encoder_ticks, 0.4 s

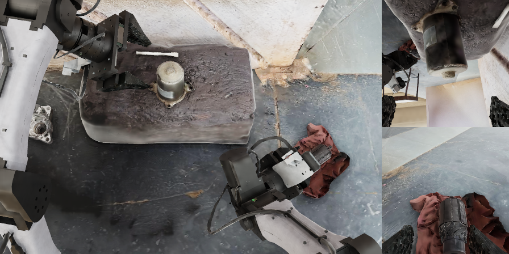R joints 25 78 18 1 70 61, 254 -289 85, 56 -78 -29, -82 -56 -6, 50. L joints -10 114 124 -86 43 -101, 381 49 270, 5 -70 -71, 99 -4 11, 84. Camera 29 -18 871, 36 -3 -93, 0 -100 3
2338,2933,2253,2055,2843,2744,50,1936,3345,3456,1074,2536,896,84

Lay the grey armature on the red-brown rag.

2440,2896,2385,1539,2867,3069,50,1937,3351,3465,1065,2537,901,84
